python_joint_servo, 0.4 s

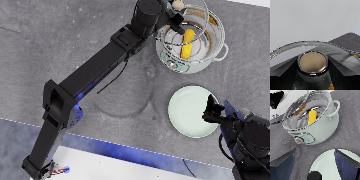R joints 15 55 40 -13 -1 30, 319 -214 207, 84 25 -48, 0 -89 -45, 60. L joints -29 139 125 -1 6 1, 607 -47 222, 80 -55 -25, -57 -82 0, 45. Camera 141 3 806, 26 5 -96, 20 -98 0
right.servo_j([0.263, 0.965, 0.692, -0.228, -0.024, 0.531])
right.gripper.move(0.060)
left.servo_j([-0.508, 2.419, 2.190, -0.025, 0.104, 0.024])
left.gripper.move(0.045)

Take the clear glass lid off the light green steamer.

right.servo_j([0.317, 1.356, 1.072, -0.427, 0.046, 0.435])
left.servo_j([-0.386, 2.383, 2.125, 0.003, 0.235, 0.048])
left.gripper.move(0.003)
